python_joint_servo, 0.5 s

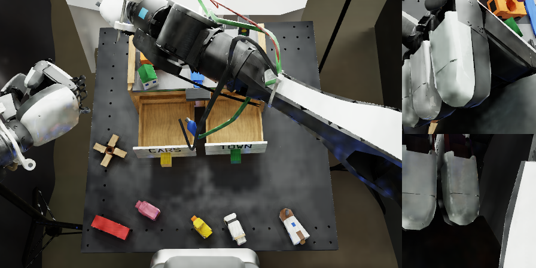R joints 5 -108 94 -31 -35 -52, 545 100 191, -17 21 -96, -77 -63 0, 15, tips 39 92 66, 41 52 71, 22 74 4, 36 74 -11, 49 73 -28. L joints 39 -28 53 49 -32 101, 485 294 184, 75 35 -56, 36 -93 -9, 32, tips 25 -100 84, 23 -41 86, 23 -73 23, 39 -70 12, 57 -68 2. Camera 129 -10 839, 35 4 -94, 0 -100 -5
right.servo_j([0.094, -1.884, 1.645, -0.548, -0.606, -0.905])
right.gripper.move(0.015)
right.move_thumb(0.039, 0.092, 0.066)
right.move_index(0.041, 0.052, 0.071)
right.move_middle(0.022, 0.074, 0.004)
right.move_ring(0.036, 0.074, -0.011)
right.move_little(0.049, 0.073, -0.028)
left.servo_j([0.673, -0.496, 0.920, 0.851, -0.556, 1.755])
left.gripper.move(0.032)
left.move_thumb(0.025, -0.100, 0.084)
left.move_index(0.023, -0.041, 0.086)
left.move_middle(0.023, -0.073, 0.023)
left.move_ring(0.039, -0.070, 0.012)
left.move_little(0.057, -0.068, 0.002)

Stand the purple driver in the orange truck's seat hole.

right.servo_j([0.050, -1.879, 1.643, -0.592, -0.582, -0.863])
right.gripper.move(0.000)
left.gripper.move(0.038)
left.move_thumb(0.025, -0.099, 0.084)
left.move_index(0.023, -0.041, 0.085)
